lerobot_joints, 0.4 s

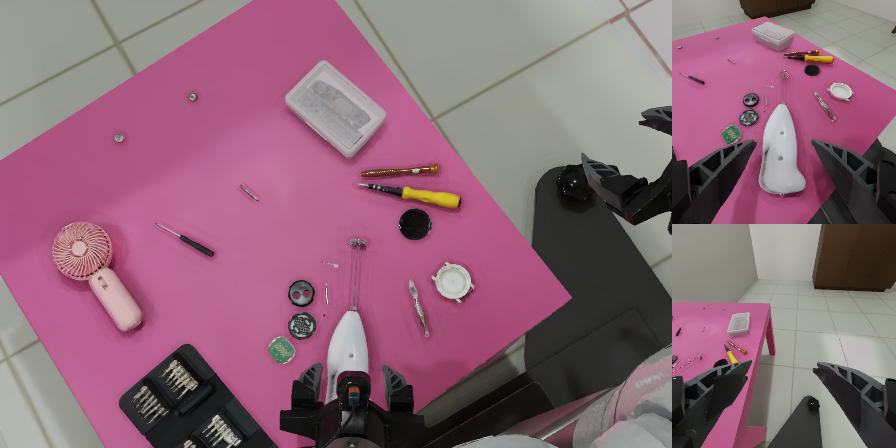R joints -138 -76 86 -108 9 2 -1, 253 -194 170, 80 14 -58, 15 -99 -3, 79. L joints 127 -88 -97 -83 22 -4 -28, 189 166 44, 57 -34 -75, -51 -86 0, 67. Camera 81 246 1133, 24 -13 -96, -48 -88 0
{"right_j1.pos": -138.0, "right_j2.pos": -75.8, "right_j3.pos": 86.0, "right_j4.pos": -107.6, "right_j5.pos": 9.4, "right_j6.pos": 2.0, "right_j7.pos": -1.2, "right_grip.pos": 100, "left_j1.pos": 127.4, "left_j2.pos": -88.1, "left_j3.pos": -97.0, "left_j4.pos": -83.2, "left_j5.pos": 21.7, "left_j6.pos": -4.1, "left_j7.pos": -28.1, "left_grip.pos": 86}

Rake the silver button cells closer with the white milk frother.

{"right_j1.pos": -138.0, "right_j2.pos": -75.8, "right_j3.pos": 86.0, "right_j4.pos": -107.6, "right_j5.pos": 9.4, "right_j6.pos": 2.0, "right_j7.pos": -1.2, "right_grip.pos": 100, "left_j1.pos": 123.9, "left_j2.pos": -87.7, "left_j3.pos": -96.8, "left_j4.pos": -76.6, "left_j5.pos": 22.0, "left_j6.pos": -7.1, "left_j7.pos": -26.8, "left_grip.pos": 86}
